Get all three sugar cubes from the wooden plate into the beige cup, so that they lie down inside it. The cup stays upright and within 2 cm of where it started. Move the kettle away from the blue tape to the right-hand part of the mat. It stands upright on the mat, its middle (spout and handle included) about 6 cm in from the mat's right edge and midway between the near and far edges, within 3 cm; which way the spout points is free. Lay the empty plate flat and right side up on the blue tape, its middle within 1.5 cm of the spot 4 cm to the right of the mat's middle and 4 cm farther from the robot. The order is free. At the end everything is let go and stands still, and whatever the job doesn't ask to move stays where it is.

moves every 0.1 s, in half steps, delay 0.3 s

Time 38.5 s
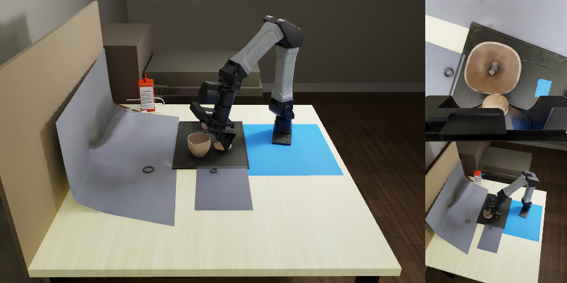C529 R508679571475596491468500595059

R430496593503484490505
R453522568500482492500
R469540546499484496500
R488548524497488497500
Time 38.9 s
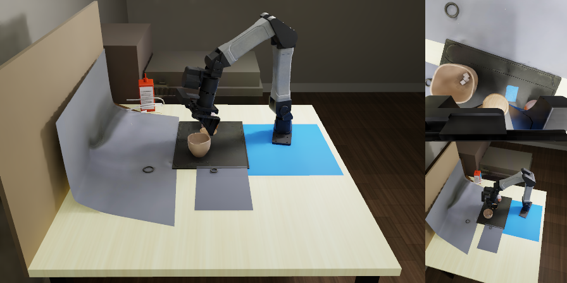C529 R494674586476597493469499595059

R498546514497492497500
R512544511498496493500
R524546512499498489500
R526540511499500489500
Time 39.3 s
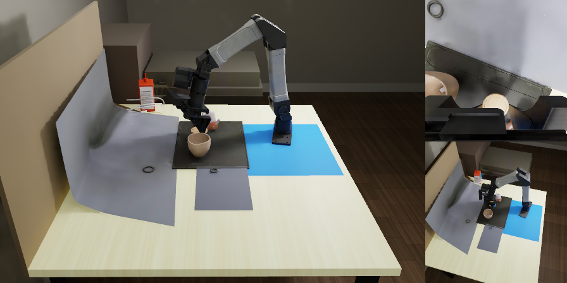C529 R486678593475596492463498593059

R526530511499500489500
R524524510498500491500
R522524510498500491500
R524524510500502492500
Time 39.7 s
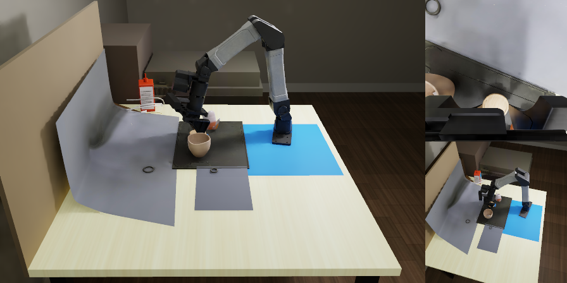C529 R486681593475596491462498592059

R524522510500502492500
R518518509500502492500
R509510506
R505504503
R504502501
